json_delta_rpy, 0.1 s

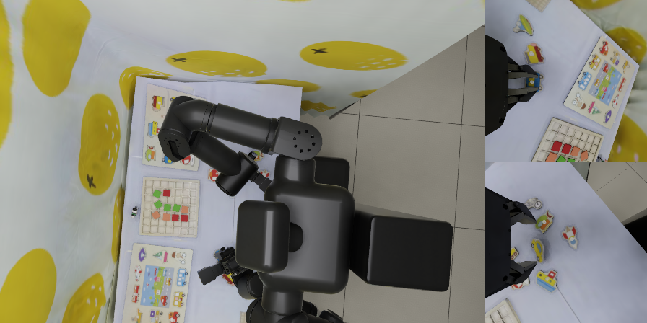R 126 -176 43, 0 -7 -100, 56 82 -6, 80. L 176 178 55, 32 20 -93, 50 -87 -2, 22. Camera 129 -119 1473, 0 -5 -100, -100 -10 0

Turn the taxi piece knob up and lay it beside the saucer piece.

{"right": {"position": {"x": 0.4, "y": 3.6, "z": 0.1}, "rotation": {"roll": 1.2, "pitch": 1.1, "yaw": 1.7}, "grip": 0.76}}
